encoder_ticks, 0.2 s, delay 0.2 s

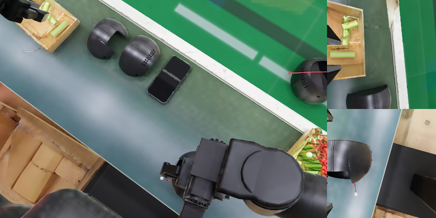R joints -93 -34 115 -135 15 -3 73, 200 -51 166, -8 -4 -100, -27 96 -2, 106. L joints -45 105 -75 -106 87 27 -4, 332 544 134, 45 -5 -89, -11 -99 0, 32. Camera 169 10 833, 19 14 -97, 58 -82 0
988,1667,3355,517,2216,2017,2881,106,1535,3241,1190,843,3041,2359,2006,32

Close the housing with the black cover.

990,1662,3344,513,2212,2012,2887,107,1535,3241,1190,843,3041,2359,2006,32
